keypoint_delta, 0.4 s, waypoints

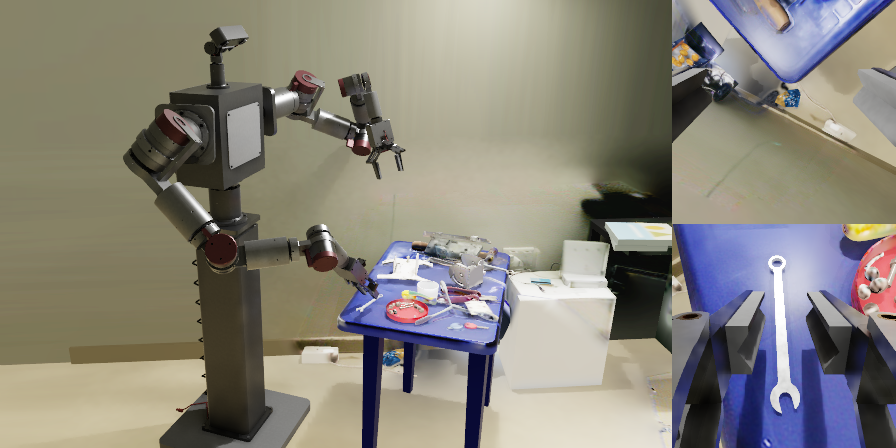R 101 841 1701, 42 74 53, 77 1 -63, 27. L 199 618 2204, 26 96 -10, -86 19 -48, 82. Camera 883, 0 34 94, 100 0 0

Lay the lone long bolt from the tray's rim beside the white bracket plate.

R531471479532509471516509444
